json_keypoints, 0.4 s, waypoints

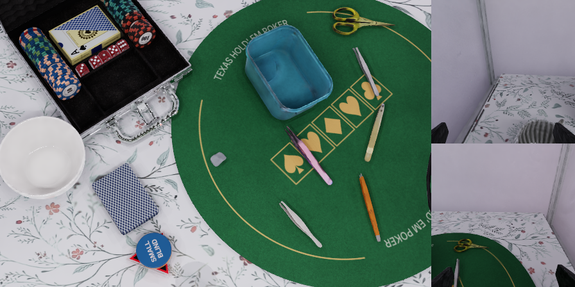R 372 -399 150, 99 8 -10, 8 -100 0, 95. L 362 427 162, 97 24 -1, 24 -97 -9, 95. Camera -16 6 879, 36 -5 -93, -1 -100 5
{"right": {"points": [252.8, -408.7, 161.0, 367.1, -341.6, 149.6, 376.6, -455.8, 149.5]}, "left": {"points": [246.0, 398.1, 163.5, 376.1, 371.6, 157.1, 348.7, 482.4, 167.1]}}

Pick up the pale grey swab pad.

{"right": {"points": [256.4, -404.2, 162.2, 369.6, -340.8, 140.3, 378.6, -448.4, 141.5]}, "left": {"points": [241.9, 371.8, 173.0, 370.3, 346.9, 155.3, 345.9, 453.1, 169.9]}}
